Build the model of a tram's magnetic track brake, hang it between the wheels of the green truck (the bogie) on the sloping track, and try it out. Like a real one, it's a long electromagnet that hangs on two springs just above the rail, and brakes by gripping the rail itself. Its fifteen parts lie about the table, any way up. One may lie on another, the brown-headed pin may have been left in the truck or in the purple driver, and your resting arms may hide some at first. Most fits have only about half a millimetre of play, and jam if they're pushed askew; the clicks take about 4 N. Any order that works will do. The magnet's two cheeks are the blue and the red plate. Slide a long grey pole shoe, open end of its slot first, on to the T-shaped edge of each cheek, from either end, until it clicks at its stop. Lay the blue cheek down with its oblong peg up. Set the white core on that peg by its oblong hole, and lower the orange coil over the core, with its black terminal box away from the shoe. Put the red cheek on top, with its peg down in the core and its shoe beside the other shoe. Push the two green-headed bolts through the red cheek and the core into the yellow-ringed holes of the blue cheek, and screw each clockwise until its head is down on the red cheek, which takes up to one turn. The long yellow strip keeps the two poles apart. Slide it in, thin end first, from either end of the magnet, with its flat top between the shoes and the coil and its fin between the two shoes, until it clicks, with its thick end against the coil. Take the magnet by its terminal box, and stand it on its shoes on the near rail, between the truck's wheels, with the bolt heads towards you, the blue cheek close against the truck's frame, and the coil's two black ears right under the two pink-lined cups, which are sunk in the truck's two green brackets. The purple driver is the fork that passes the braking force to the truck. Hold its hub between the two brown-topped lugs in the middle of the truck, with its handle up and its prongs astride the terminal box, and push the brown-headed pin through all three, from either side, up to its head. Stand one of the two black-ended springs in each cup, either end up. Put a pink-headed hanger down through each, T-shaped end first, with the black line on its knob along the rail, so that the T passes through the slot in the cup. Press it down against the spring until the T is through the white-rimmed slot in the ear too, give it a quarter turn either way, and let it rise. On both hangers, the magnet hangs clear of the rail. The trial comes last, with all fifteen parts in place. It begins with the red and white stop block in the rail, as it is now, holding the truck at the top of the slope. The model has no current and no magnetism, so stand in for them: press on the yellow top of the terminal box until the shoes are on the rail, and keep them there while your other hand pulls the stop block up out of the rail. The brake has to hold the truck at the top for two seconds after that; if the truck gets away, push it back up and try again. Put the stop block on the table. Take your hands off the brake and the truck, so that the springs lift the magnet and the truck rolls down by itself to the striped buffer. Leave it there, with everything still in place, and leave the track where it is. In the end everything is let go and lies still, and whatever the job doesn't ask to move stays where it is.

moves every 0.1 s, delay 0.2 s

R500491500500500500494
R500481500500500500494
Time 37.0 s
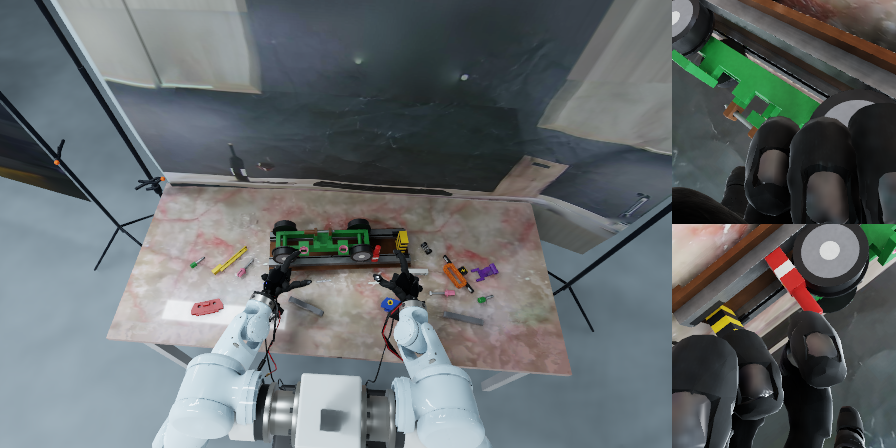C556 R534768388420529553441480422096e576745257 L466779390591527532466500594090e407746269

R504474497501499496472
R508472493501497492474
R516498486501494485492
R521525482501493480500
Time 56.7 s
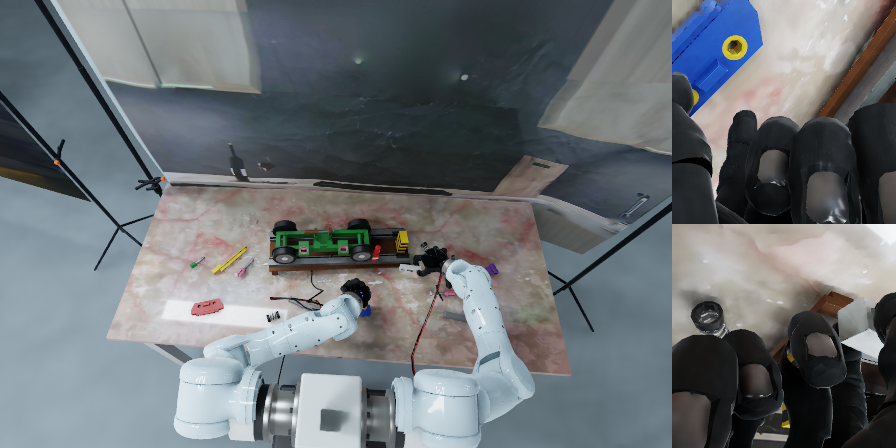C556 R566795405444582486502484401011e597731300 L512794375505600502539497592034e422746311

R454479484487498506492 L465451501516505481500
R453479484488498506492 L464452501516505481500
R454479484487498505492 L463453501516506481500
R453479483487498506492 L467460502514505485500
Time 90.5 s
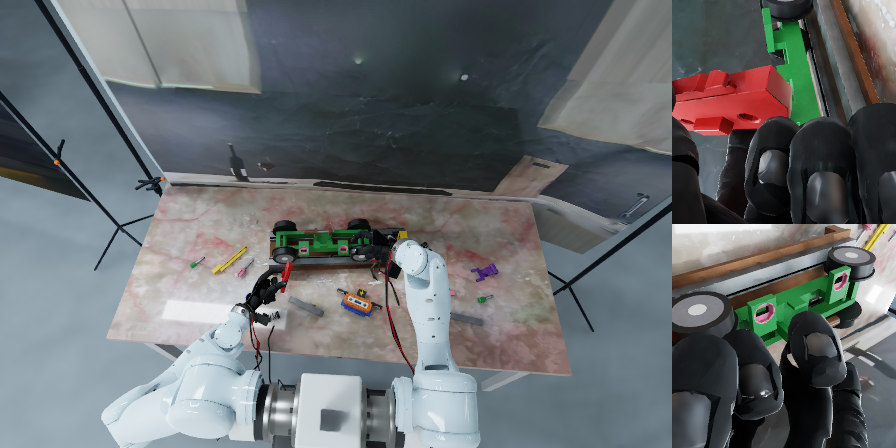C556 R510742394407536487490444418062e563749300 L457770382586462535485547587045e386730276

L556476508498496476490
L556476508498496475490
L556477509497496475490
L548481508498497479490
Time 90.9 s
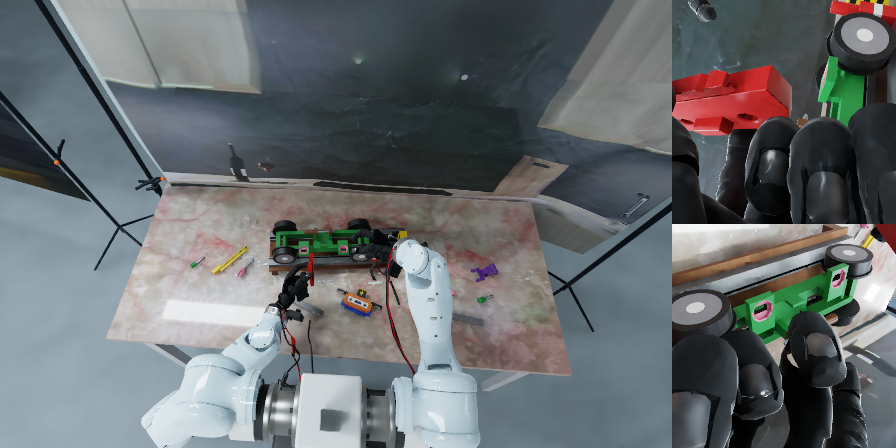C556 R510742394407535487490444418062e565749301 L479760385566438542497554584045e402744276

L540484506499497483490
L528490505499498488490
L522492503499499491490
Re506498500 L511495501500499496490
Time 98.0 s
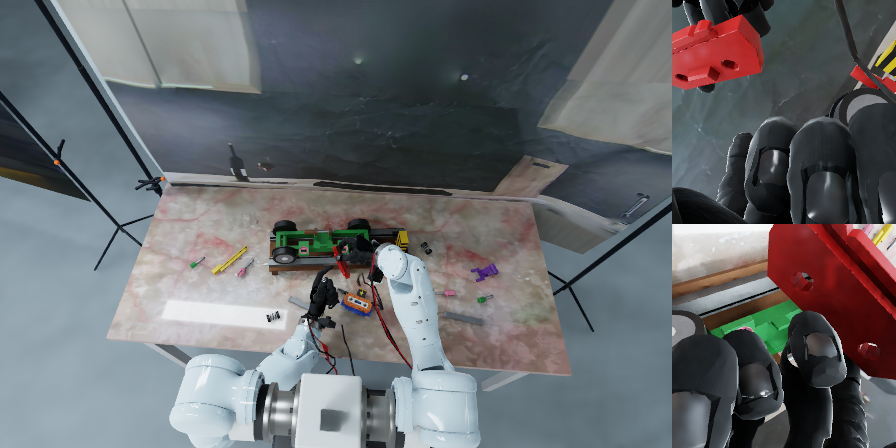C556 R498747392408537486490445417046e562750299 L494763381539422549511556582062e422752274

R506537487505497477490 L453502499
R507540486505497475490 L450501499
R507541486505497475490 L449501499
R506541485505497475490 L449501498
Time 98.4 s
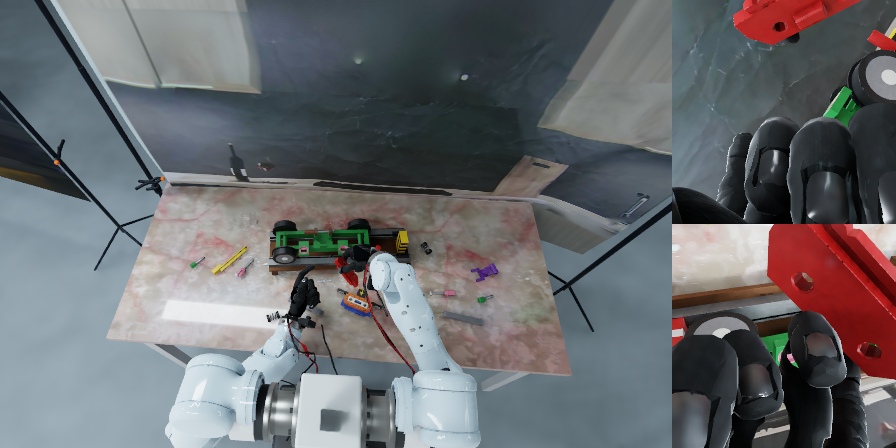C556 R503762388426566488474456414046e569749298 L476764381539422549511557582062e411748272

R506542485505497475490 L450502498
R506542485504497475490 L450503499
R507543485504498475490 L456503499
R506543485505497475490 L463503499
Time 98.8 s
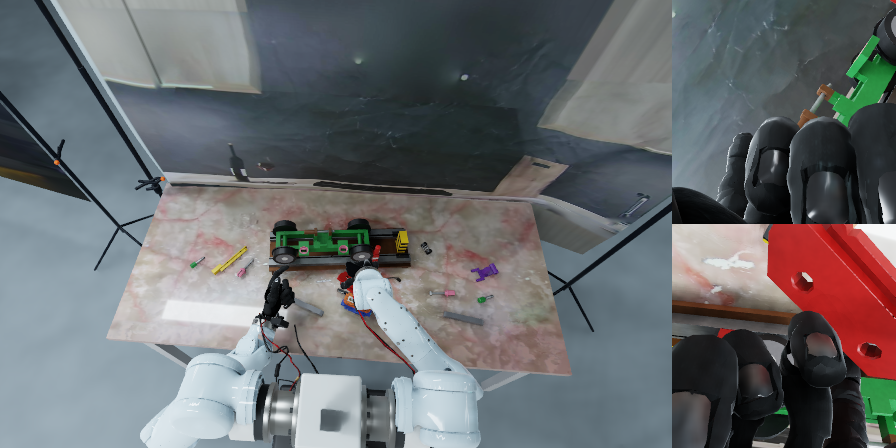C556 R506776384452587492464473411046e572748297 L457764381539421548511556582062e401742270

R504537486503497479490 L475502499
R504532488502498483490 L482502499
R503522493502499488490 L491501500
R502517493501499491490 L497501500
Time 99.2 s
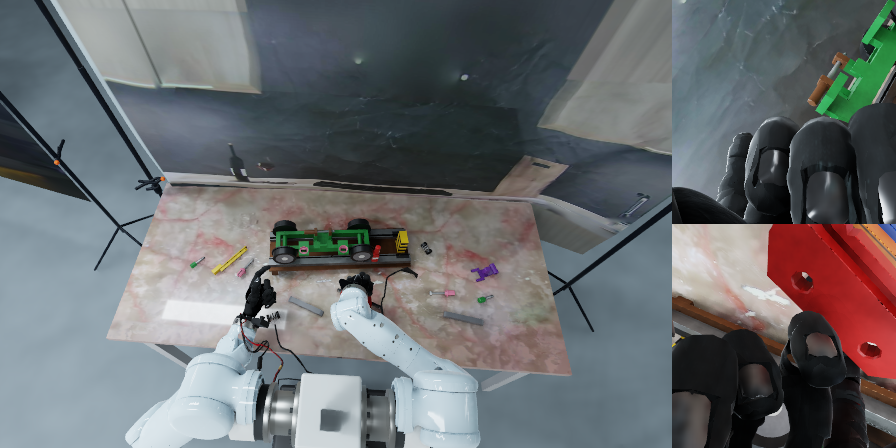C556 R510793379488599498460493408046e570748298 L441765381539422548511556582063e395738269

R501509497501500495490e492504494
R500504498e495503494
hold
hold
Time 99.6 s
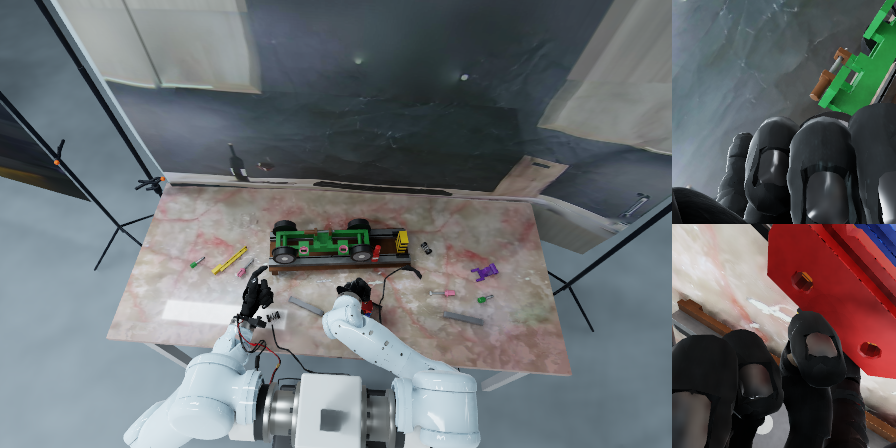C556 R510799377499600499461499408046e567749297 L440766381539422548511556582063e394738269

hold
R501502501
R500503501
R500504501500499500490
R499504501
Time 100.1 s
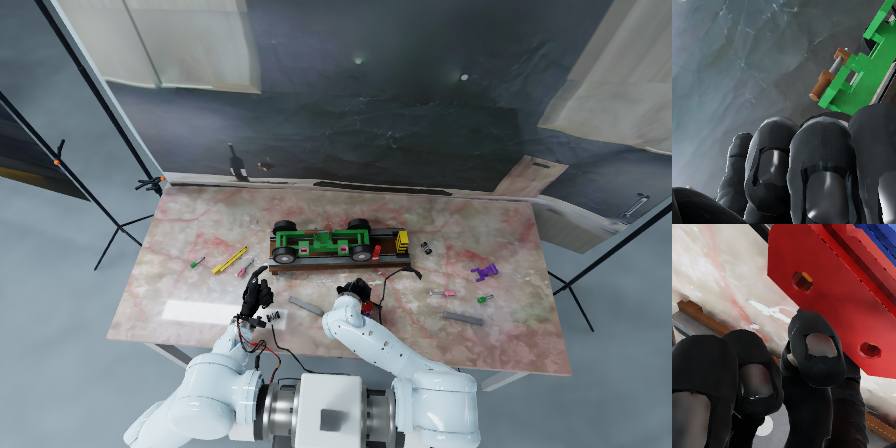C556 R511799377499600499461499408046e567750297 L440766381539422548511556582063e394738269

R501504501
R500504500e497503493
R500504500e496503493
R500504499
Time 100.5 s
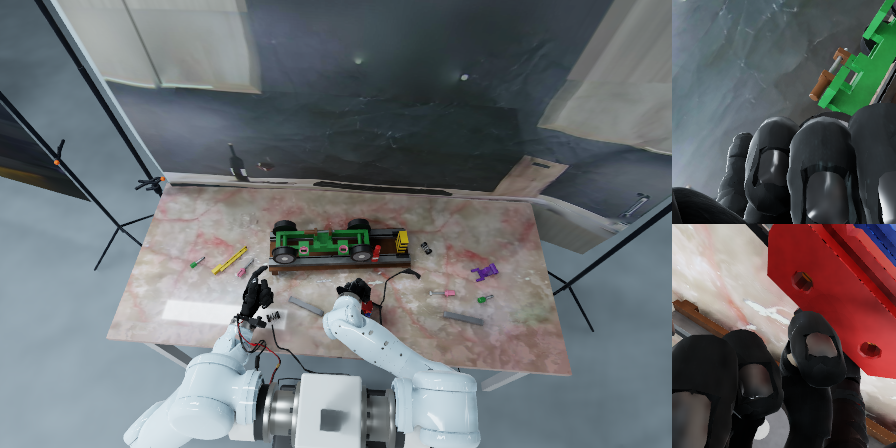C556 R510801377499600500462499408045e566750297 L440766381539422548511556582063e394738269

R500504500
R500504500
R500505499
R500505499
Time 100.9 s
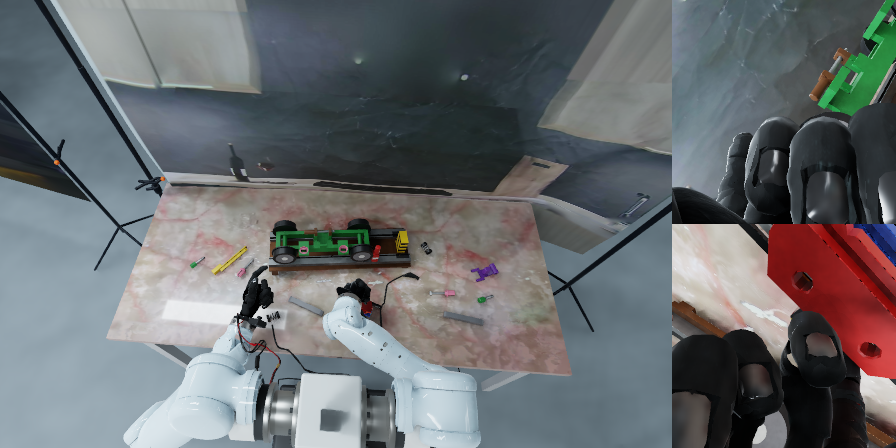C556 R510802377500600500462499408045e565750295 L440766381539422548511556582063e394738269

R500503500
hold
hold
hold
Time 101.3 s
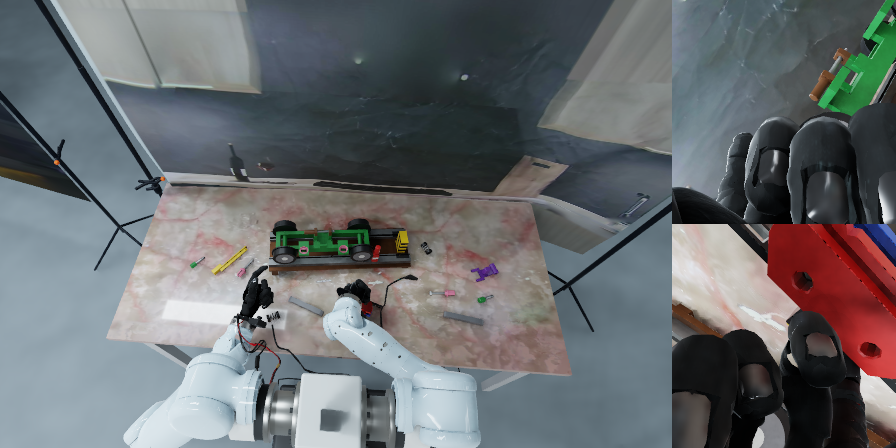C556 R511803377500600499461499408045e565750295 L440766381539422548511556582063e394738269

R499501500500500500519 L501504500502503504470
R499501499500500500519 L503507500504505509470
R500501499500500500515 L502513500506506515489
L503516500508508519500
L502519500509509522500
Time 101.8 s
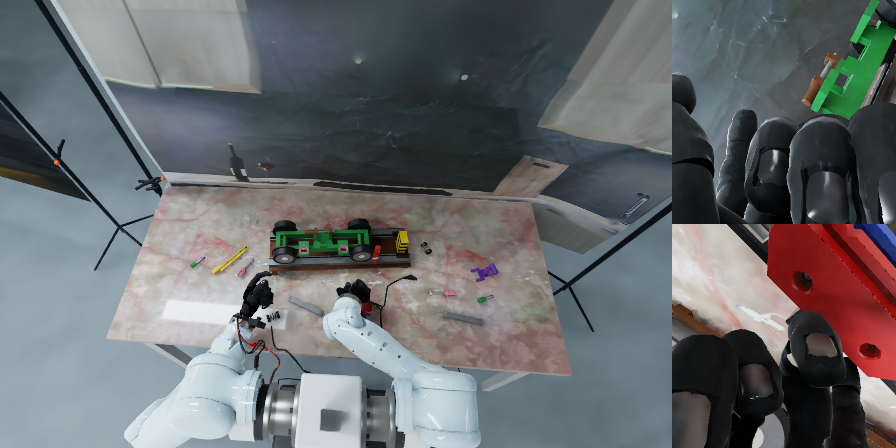C556 R510803377499600500461499408058e565750295 L441768380549424542510553584033e394738271

L502519501510510523500
L503519501510511523500
L503519502511511523500
L503518502511510523500e503503516
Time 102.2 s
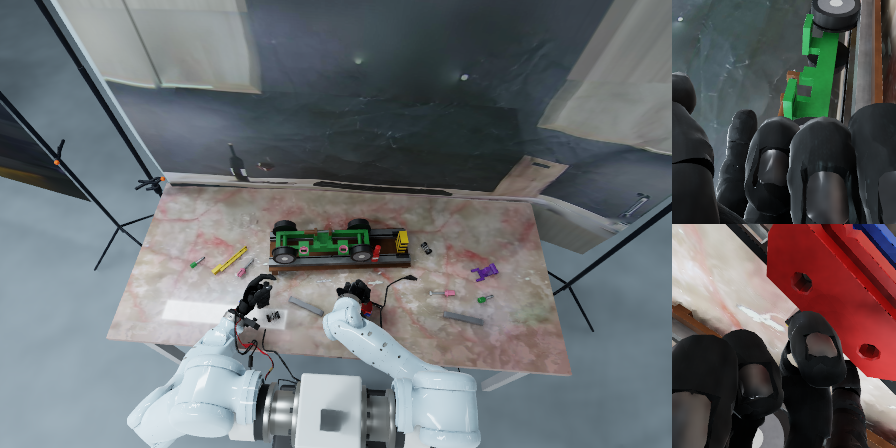C556 R510803377499600500461499408060e565750295 L444774379573437525508545589033e393738277

L503518502510510523500e503502513
L503516502511510522500
L503516503511510522500
L503516502511510523500
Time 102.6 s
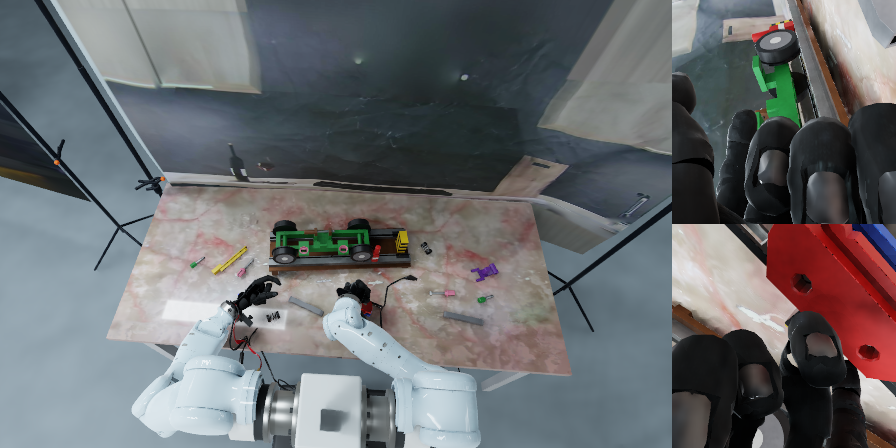C556 R510803377499600500461499408060e565750295 L447784378595468499511531594033e394739285

L504516501511510523500
L505514502511510522500
L505513503511510522500
L505511502510509518500
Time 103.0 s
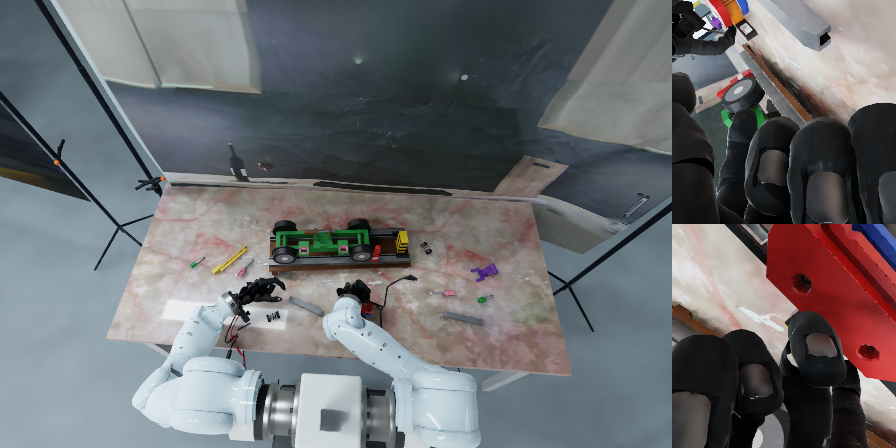C556 R510803377499600500461499408060e565750295 L449793377598504481518521596033e393738289

L504508502508508515500
L503506502505505511500
Re498502495 L503503502504504507500
Re498502495 L502502500502502503500
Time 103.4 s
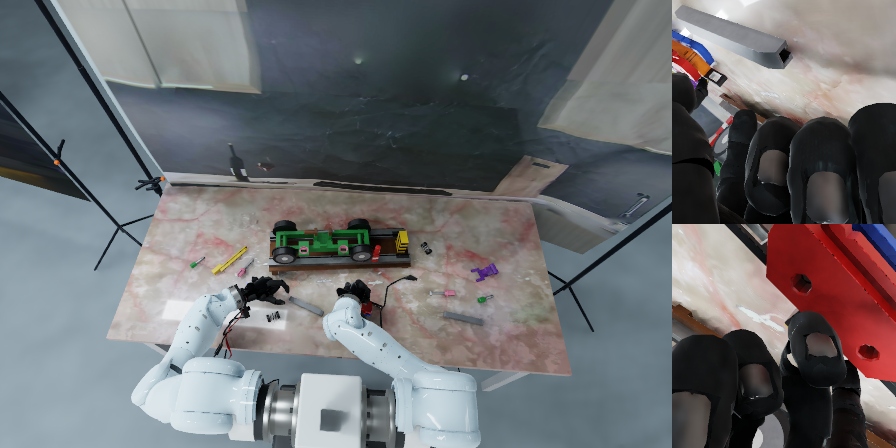C556 R510803377499600500461499408060e565751295 L451798378590532471526514596033e392737291

hold
hold
hold
L505501500503502503500
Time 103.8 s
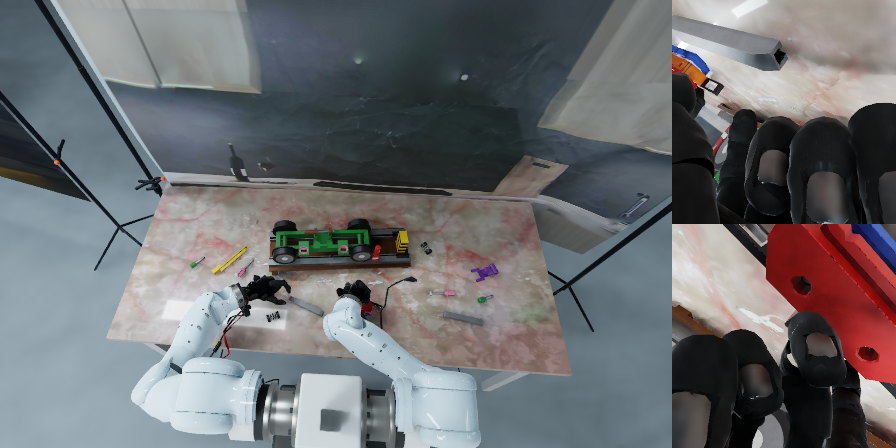C556 R510804377499600500461499408060e564751294 L452799378588537470528513595033e392737292

L510503499505503507500
L519504498507505510500
L524506496509507512500
L529506496511508514500
L531507496512509515500
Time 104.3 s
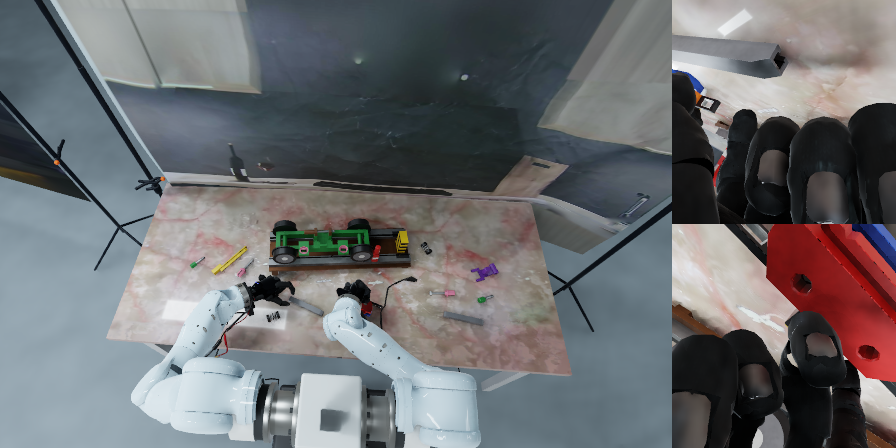C556 R510803377499600500461499408060e564751294 L456802377580551469532508595033e392737291

L528509495509507510500
L523512496506505506500
L515514497503502503500
L510513498
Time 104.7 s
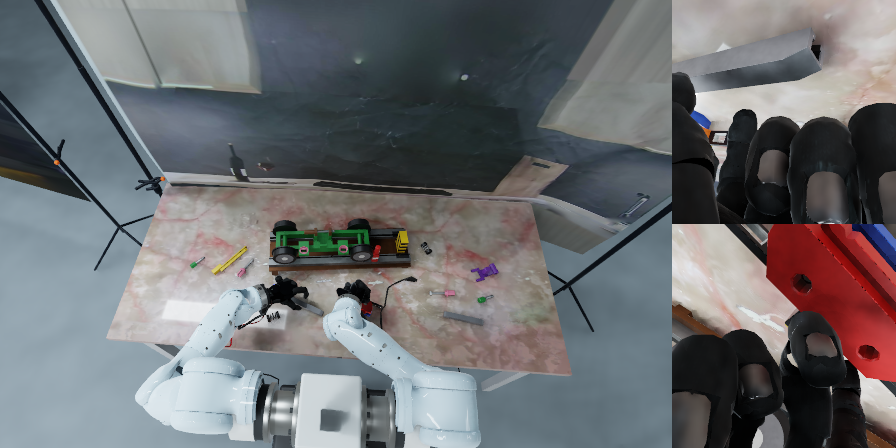C556 R510803377499600500461499408060e564751294 L466806375566569470541501591033e394739291

L504510498
L502506499
L501502501
hold
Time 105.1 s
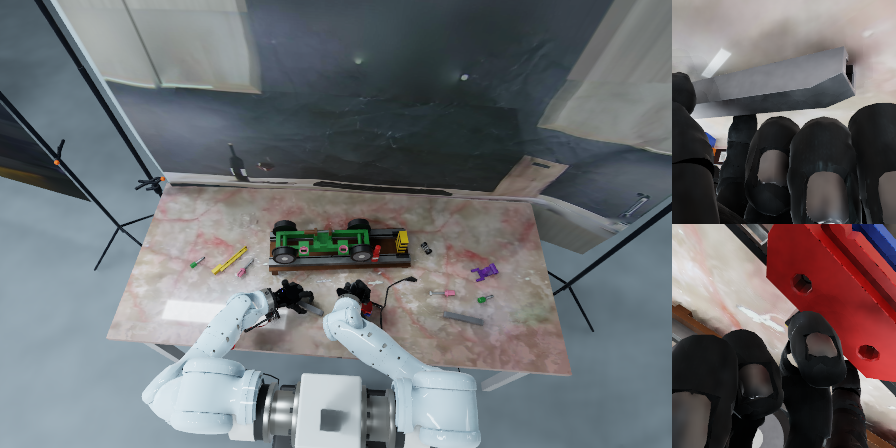C556 R510803377499600500461499408060e564751294 L470810374565571471542500591033e397741291

L500500500500500500467
L500501500500500500467
L500501500500500500489
L500501500499500500490
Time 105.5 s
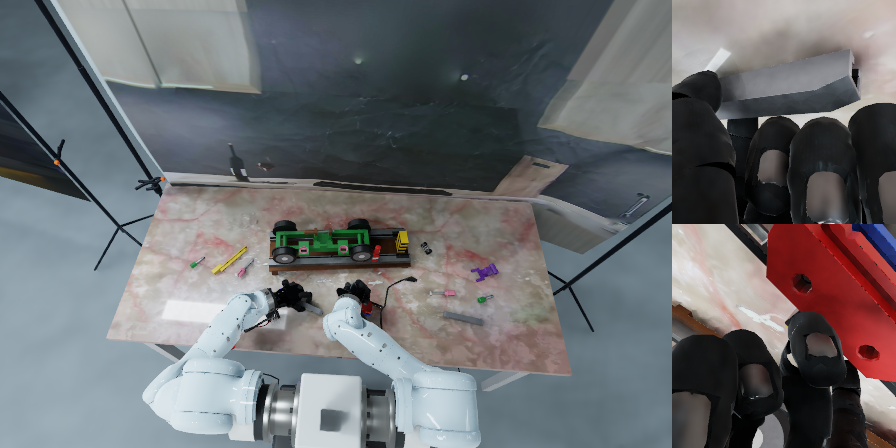C556 R510803377499600500461499408060e564751294 L470810374565570471541499591014e397741291

L500501500499500500490
L500496500
L500492500
L499483500
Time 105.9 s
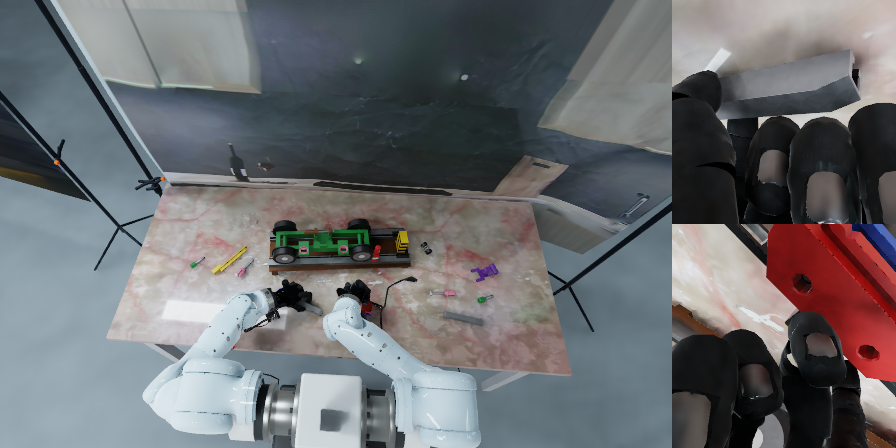C556 R510803377499600500461499408060e564751294 L470810374565570471541500591014e397741291

L499477500
L499479501
L499485501
L499493500
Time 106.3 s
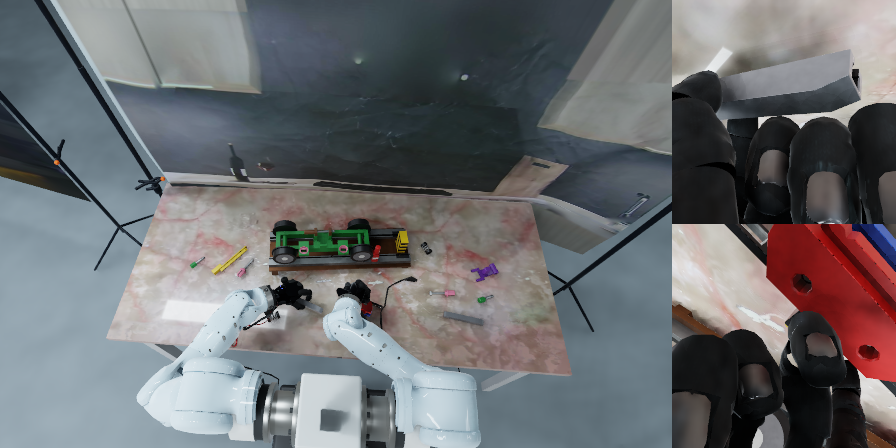C556 R510803377499600500461499408060e564751294 L470803374565570470541500591014e394739290

L499498500
hold
hold
hold
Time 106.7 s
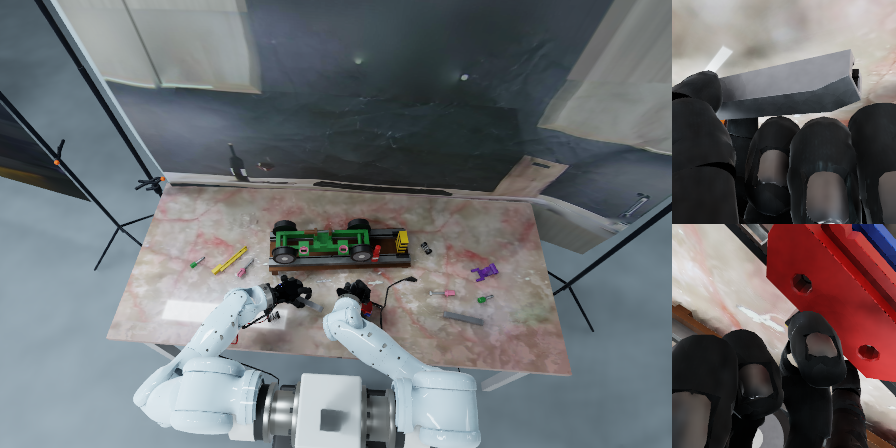C556 R510803377499600500461499408060e564751294 L470801374565570470541500591014e393738289

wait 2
R500489500 L505493501506499499490
R500478500 L511486502511498498490
R502463503500499503470 L520477502517496495490
R503455503500498505470 L524472503522495493490
R508447506500496509489 L530467501524495492490
R511444506498494514500e521494498 L531465502526494492490
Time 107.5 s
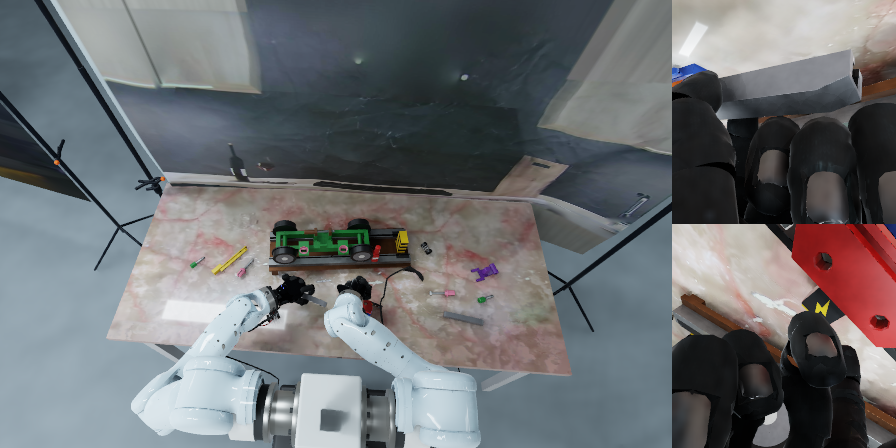C556 R511793377497600498462497407036e567750295 L475794376569572489537479591014e394739284

R517441510499494516500e522493497 L533464502526494491490
R517442509499494517500 L532466502526494491490
R519441510499494516500 L532465503527494491490
R519440511499494516500 L532467503526493492490
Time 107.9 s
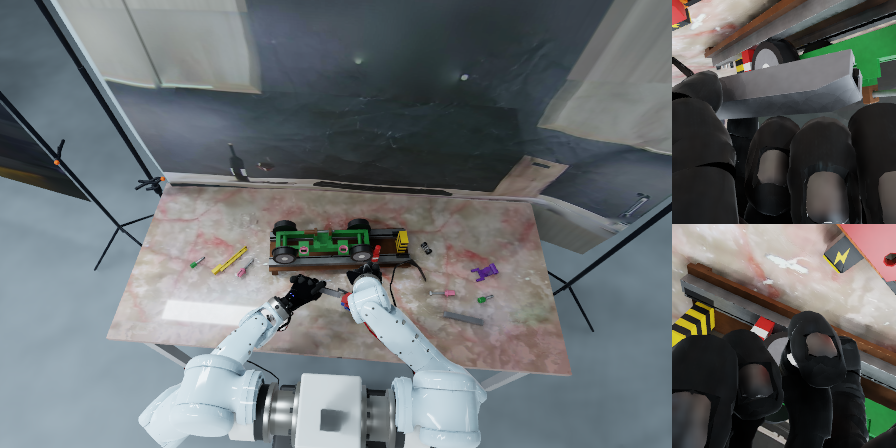C556 R515772378477597493473487405030e575747295 L486779378576561522524442578014e400743278

R519449511500496513500 L532467504526493492490
R517458510500497511500 L532466505526494491490
R511471506499497508500 L527472505522495493490
R510479506500499505500e513490508 L523477505519496495490
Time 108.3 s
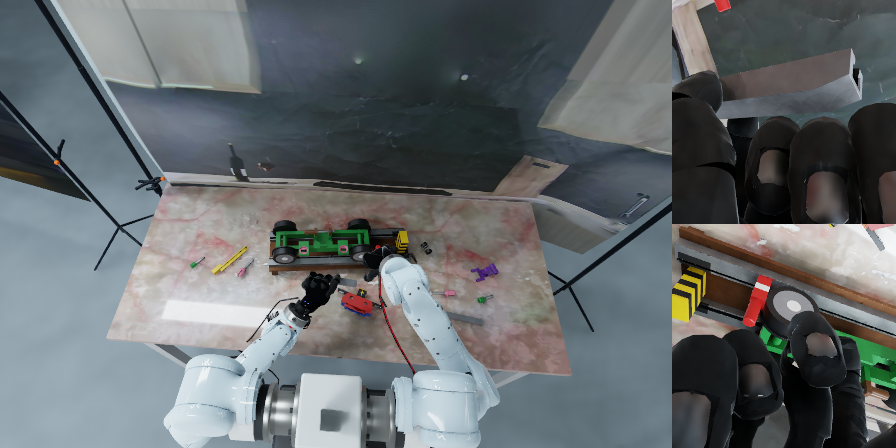C556 R520750381457590487487480403030e582743297 L498764380579536550508413549014e412749278

R505490502e514490505 L517483504514497496490
R503497502 L513488503509498497490
L507495501504499499490
L503499501
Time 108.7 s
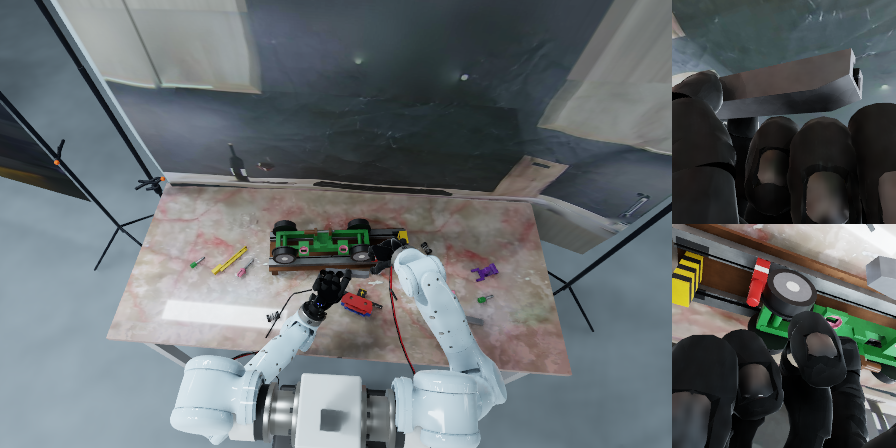C556 R524743382452587486490479403030e585740300 L506755381577516561499404527014e423753282

hold
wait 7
R498504500
R496507500
R492513499500499500500
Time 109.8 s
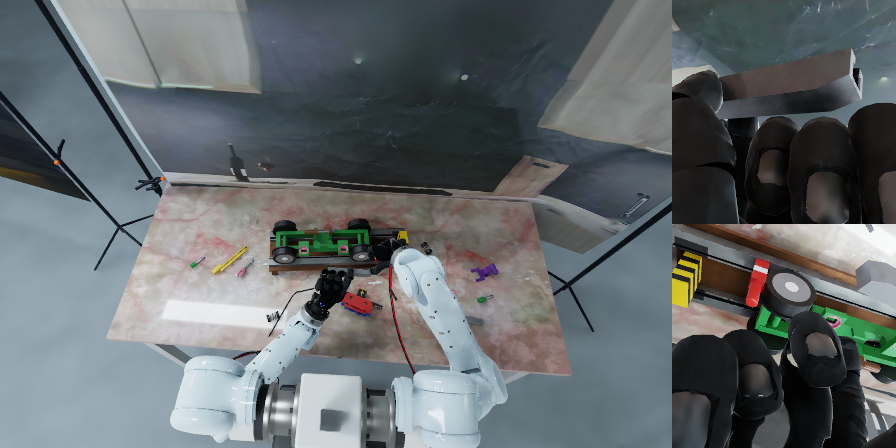C556 R523743382452587486490479403030e585740299 L508754381577514562498403525014e425753283

R490516498
R493512498e503499495
R495510498e504498497
R496509499501499500500
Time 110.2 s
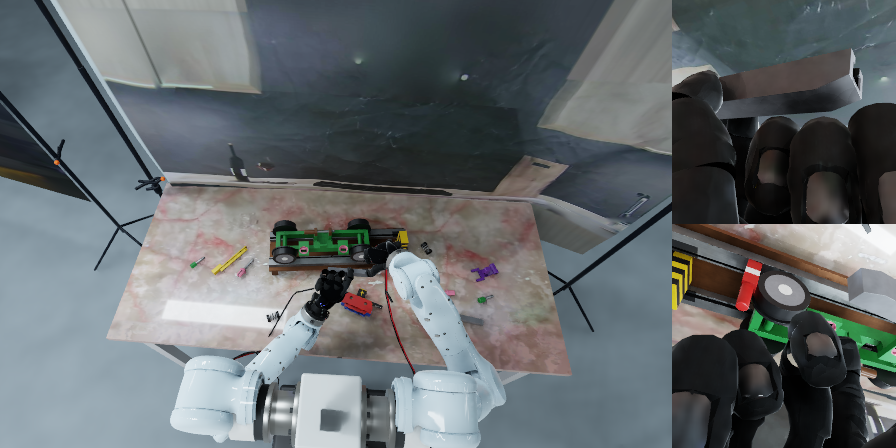C556 R520748382452587486491479403030e585741298 L508754381577514562498403525014e425753283

R495510498
R497509498
R497507498
R497507499
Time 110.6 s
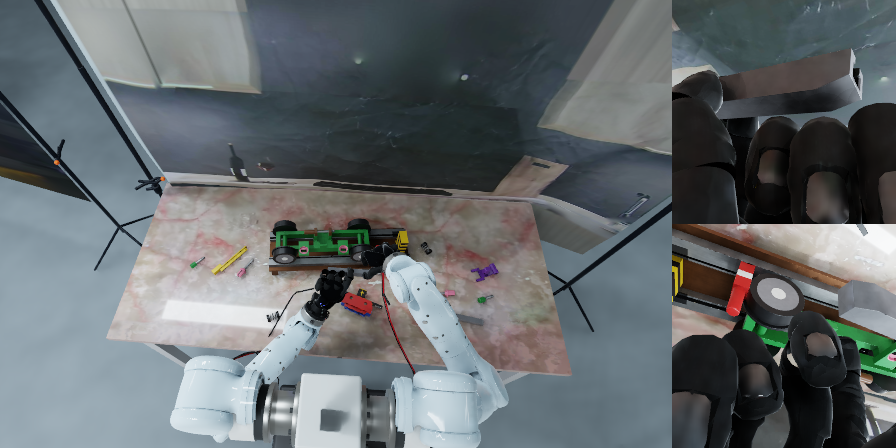C556 R518751382452587487492480402030e585741296 L508754381577514562498403525014e425753283

R496507499
R497505499
R498503499
R499503499
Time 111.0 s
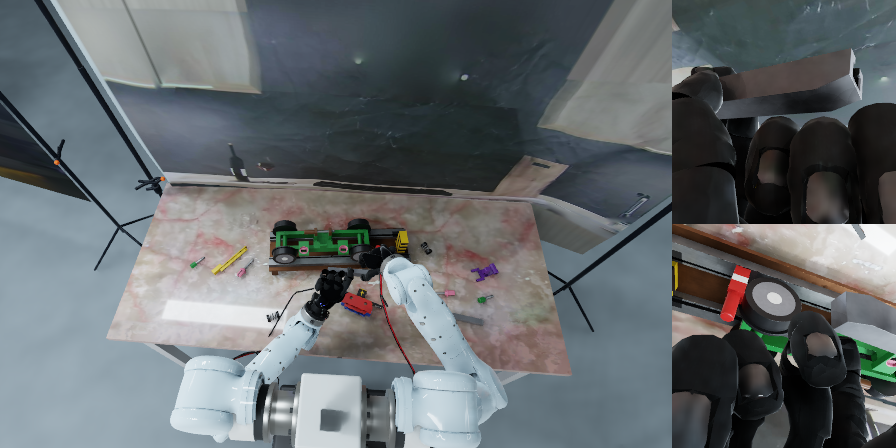C556 R517753382452587487492480402030e585742296 L508754381577514562498403525014e425753283

R500502499
R500501500
R500501500500500500469
R500501500500500500469
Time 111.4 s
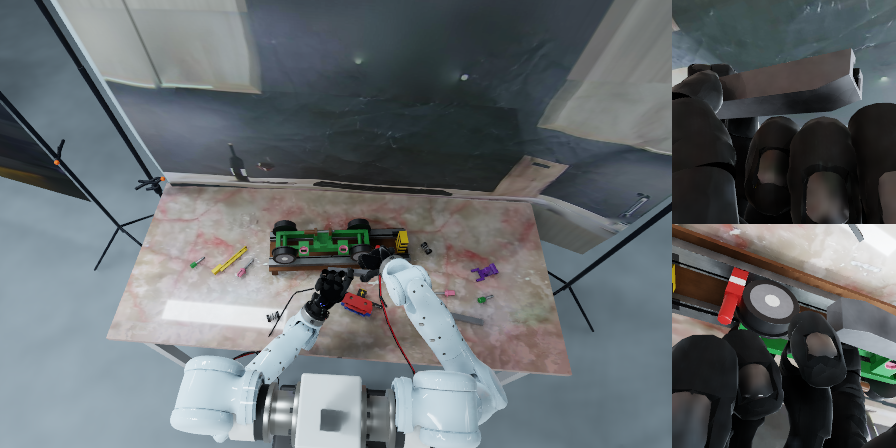C556 R517754381452587486492480402030e585742295 L508754381577514562498403525014e425753283

R500501500500500500490
R500500500500500500490
R500500500499500500490
hold
hold
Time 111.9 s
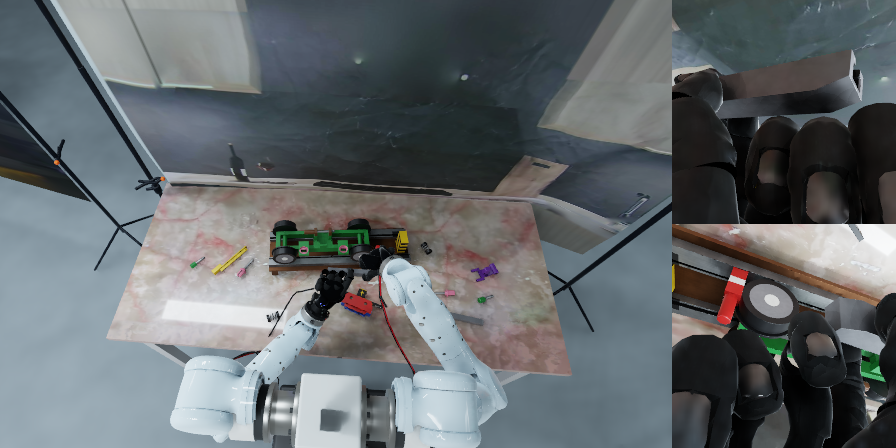C556 R516754381452586486492480402012e585742295 L508754381577514562498403525013e425753283

hold
hold
L500499500500500499523
L500499500500500499523
L500500500500500500514
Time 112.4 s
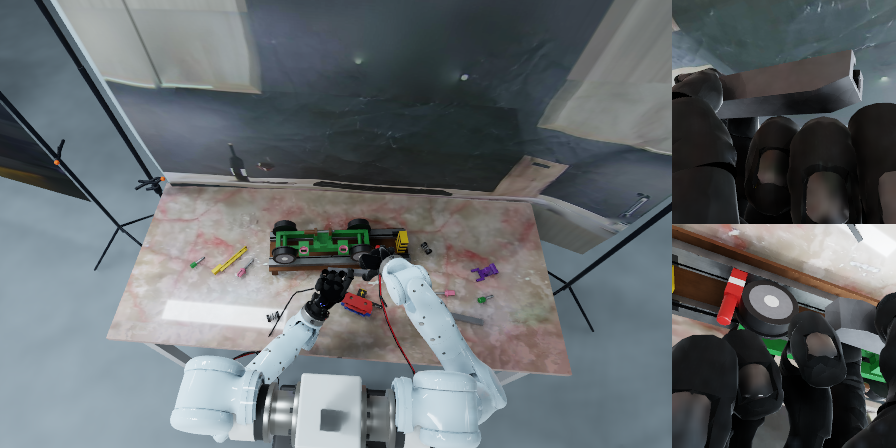C556 R516754381452586486492479403012e585742295 L508754381577514562498403525015e425753283

hold
hold
hold
hold
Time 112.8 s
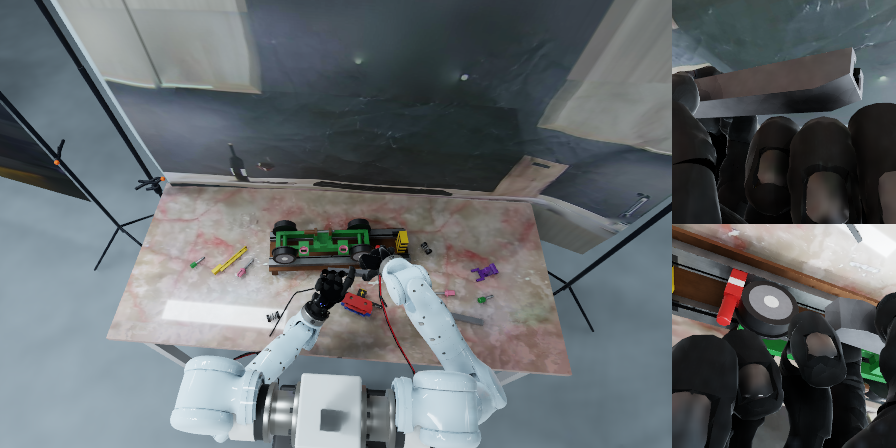C556 R516754381452586486492479403012e585742295 L508754381577514562498403524031e424753283

L495500496
L491499492
L487498489
L486497488
L487498489
L490498491
